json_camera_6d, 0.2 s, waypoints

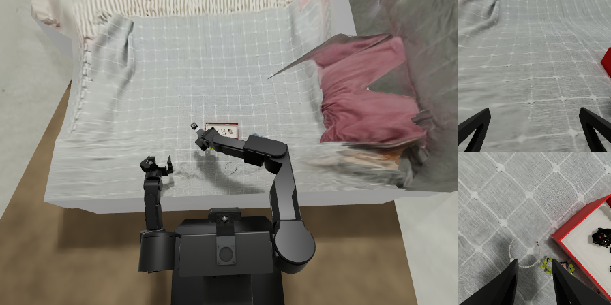R -133 -54 1262, -29 9 95, 69 -68 27, 38. L -349 27 1211, -2 -74 67, 100 -1 2, 99. Camera 1235, 1 -38 -93
{"right": {"position": [-0.133, -0.054, 1.262], "rotation": [-0.669, -0.731, -0.135, 0.685, -0.677, 0.267], "gripper": 0.038}, "left": {"position": [-0.349, 0.027, 1.211], "rotation": [0.010, -0.667, -0.745, 1.000, -0.009, 0.022], "gripper": 0.099}}

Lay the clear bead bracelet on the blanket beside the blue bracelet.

{"right": {"position": [-0.155, -0.031, 1.262], "rotation": [-0.661, -0.742, -0.111, 0.697, -0.661, 0.278], "gripper": 0.039}, "left": {"position": [-0.348, 0.027, 1.211], "rotation": [0.010, -0.667, -0.745, 1.000, -0.009, 0.022], "gripper": 0.099}}
